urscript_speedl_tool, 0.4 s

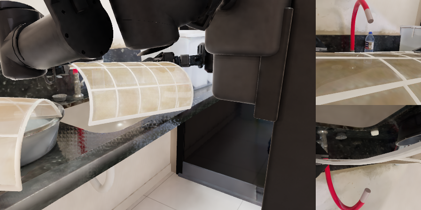R -56 159 1064, -99 5 -13, -7 -99 15, 4. L -278 117 762, -11 26 96, 14 96 -24, 6. Camera 328, 0 30 95, 100 0 0

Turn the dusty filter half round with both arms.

speedl(in_tool([-0.001, -0.001, 0.018, 0.02, -0.01, 0.02]), a=5) # right
rq_move(253) # right
speedl(in_tool([-0.004, 0.005, -0.012, 0.00, -0.04, -0.01]), a=5) # left
rq_move(255) # left
